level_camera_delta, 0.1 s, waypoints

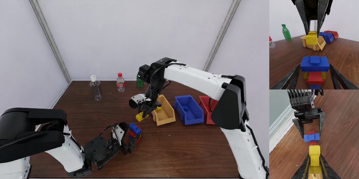R 36 427 337, -39 85 -34, -60 5 80, 25. L -8 491 286, 72 9 69, 69 0 -72, 72. Camera 575, 0 63 77, 100 0 0

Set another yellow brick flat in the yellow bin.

R564505561510523490475 L494505494499499501501
